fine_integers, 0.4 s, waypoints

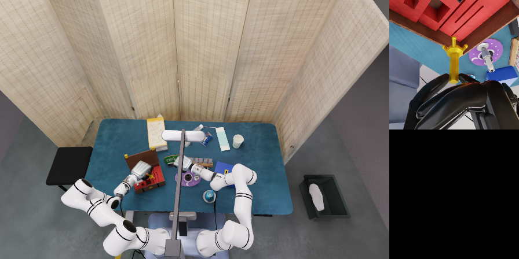R 426 41 145, -22 36 -91, 53 83 20, 35, tips -24 100 116, -42 128 139, -43 79 93, -54 79 74, -68 84 61. L 379 222 159, -13 -55 -82, 88 -44 16, 11, tips 27 99 112, 52 111 132, 49 78 87, 63 78 74, 72 83 55. Camera -123 -33 1402, 56 -2 -83, 0 -100 2
42594,4118,14501,-7304,-26985,-4224,3544,-2359,10017,11608,-4161,12793,13861,-4285,7942,9260,-5439,7912,7439,-6834,8409,6129,37927,22232,15929,22858,13387,-5657,1115,2749,9890,11203,5238,11136,13171,4945,7797,8659,6311,7799,7365,7213,8347,5461

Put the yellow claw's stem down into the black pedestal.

42175,3278,17665,-7726,-23259,-8878,4472,-2394,9959,11695,-4160,12865,13875,-4281,7941,9253,-5431,7910,7426,-6834,8409,6129,38302,17183,20571,18465,11649,-6352,0,2757,9880,11220,5240,11149,13177,4944,7797,8658,6311,7799,7365,7210,8346,5457
